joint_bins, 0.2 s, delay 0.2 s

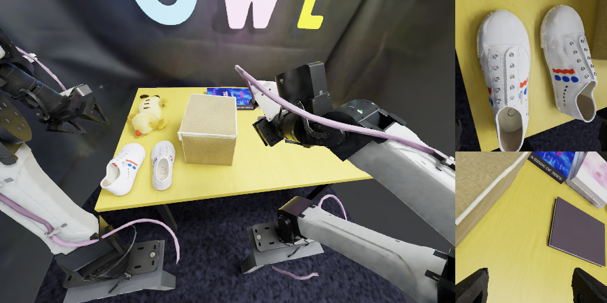R joints 25 41 48 -46 23 -17, 240 -192 271, 81 -6 -58, 27 -84 47, 55. L joints 26 107 99 -85 27 31, 335 315 206, 16 -41 -90, -10 -91 40, 90. Camera -98 7 549, 64 -17 -75, -17 -98 8

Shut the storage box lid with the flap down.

done
